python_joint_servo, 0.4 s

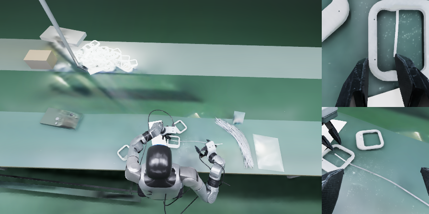R joints 20 -33 -51 -40 31 49 58, 214 -258 145, 81 42 -42, 46 -89 1, 82. L joints -68 16 -55 24 -7 44 -63, 303 -65 23, -6 -53 -85, -100 6 3, 25. Camera -150 6 1191, 51 0 -86, 3 -100 1
right.servo_j([0.351, -0.568, -0.896, -0.697, 0.535, 0.858, 1.018])
right.gripper.move(0.082)
left.servo_j([-1.195, 0.280, -0.963, 0.420, -0.124, 0.765, -1.091])
left.gripper.move(0.025)

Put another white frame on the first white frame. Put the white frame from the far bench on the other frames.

right.servo_j([0.297, -0.616, -0.825, -0.701, 0.515, 0.918, 0.957])
left.servo_j([-1.137, 0.414, -0.904, 0.118, -0.153, 0.954, -1.073])
left.gripper.move(0.026)
